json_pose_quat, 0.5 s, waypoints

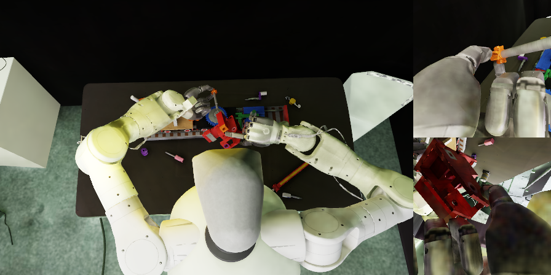R 349 -53 268, 21 69 -70, -32 -62 -71, 38, tips -34 -73 201, -31 -119 201, -15 -76 99, 4 -80 92, 22 -87 79. L 564 7 210, 54 -84 10, -28 -29 -92, 11, tips -30 94 190, -30 113 190, -12 79 97, 5 80 91, 24 86 80. Camera 3 52 1301, 32 -1 -95, -7 -100 -1
{"right": {"position": [0.349, -0.053, 0.268], "rotation": [0.388, -0.901, 0.193, -0.031], "gripper": 0.038, "thumb": [-0.034, -0.073, 0.201], "index": [-0.031, -0.119, 0.201], "middle": [-0.015, -0.076, 0.099], "ring": [0.004, -0.080, 0.092], "little": [0.022, -0.087, 0.079]}, "left": {"position": [0.564, 0.007, 0.210], "rotation": [0.064, -0.312, 0.593, -0.739], "gripper": 0.011, "thumb": [-0.030, 0.094, 0.190], "index": [-0.030, 0.113, 0.190], "middle": [-0.012, 0.079, 0.097], "ring": [0.005, 0.080, 0.091], "little": [0.024, 0.086, 0.080]}}

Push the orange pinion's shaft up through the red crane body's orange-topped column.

{"right": {"rotation": [0.389, -0.900, 0.193, -0.031], "gripper": 0.025, "middle": [-0.015, -0.076, 0.100]}, "left": {"position": [0.557, 0.007, 0.205], "rotation": [0.064, -0.312, 0.594, -0.739], "gripper": 0.000}}
